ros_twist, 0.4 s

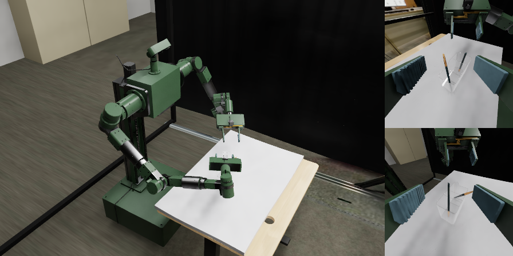R 572 -96 169, -43 84 -34, 89 45 -1, 78. L 543 48 179, 47 -76 -44, -85 -53 1, 77. Base. Head 0 50. Camera 1131 -1346 1280, -43 71 -56, 86 52 0

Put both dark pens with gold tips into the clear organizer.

right_twist: {linear: {x: 0.002, y: -0.001, z: 0.022}, angular: {x: 0.00, y: -0.01, z: 0.00}}
right_gripper: {position: 0.079}
left_twist: {linear: {x: 0.001, y: 0.003, z: 0.022}, angular: {x: 0.00, y: 0.00, z: 0.00}}
left_gripper: {position: 0.079}
cmd_vel: {linear: {x: 0.000, y: 0.000}, angular: {z: 0.000}}
head: {pan: 0.00, tilt: 0.00}
